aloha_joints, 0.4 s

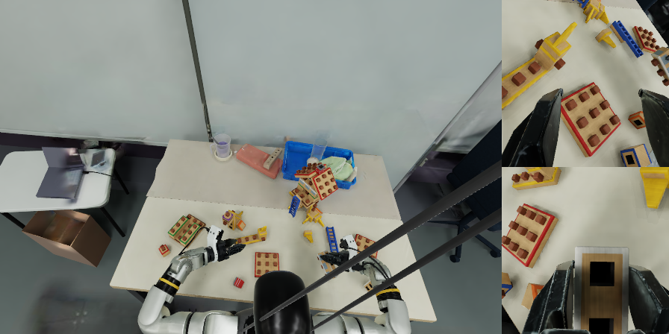R joints -3 -75 -1 4 70 48 50, 267 -223 97, 43 68 -59, 46 -73 -50, 32. L joints -13 75 -7 -19 -103 40 -18, 280 105 156, 50 -79 -35, -56 -61 57, 49. Camera -103 78 1016, 66 -1 -75, 2 -100 3
[-0.222, 1.305, -0.124, -0.328, -1.790, 0.703, -0.306, 0.59, -0.045, -1.316, -0.023, 0.065, 1.214, 0.831, 0.878, 0.39]

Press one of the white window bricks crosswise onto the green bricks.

[0.072, 1.053, -0.016, -0.464, -1.714, 0.574, -0.475, 0.61, 0.043, -1.141, -0.140, -0.113, 1.435, 0.801, 0.806, 0.00]
